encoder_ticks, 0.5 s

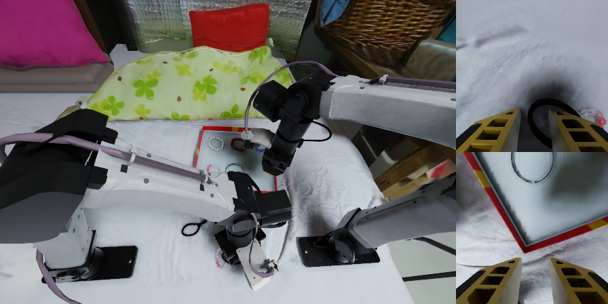R joints 37 83 65 -68 -2 -22, 200 -151 115, 3 7 -100, 86 -50 -1, 26. L joints -83 112 71 -45 15 71, 4 -54 12, -24 -10 -96, -44 90 2, 25. Camera -86 4 542, 62 -6 -78, -6 -100 4
2467,2995,2783,1275,2027,1792,26,1104,3321,2859,1533,2221,2851,25

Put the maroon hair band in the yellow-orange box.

2467,2995,2783,1275,2027,1792,26,1105,3337,2876,1530,2224,2840,3
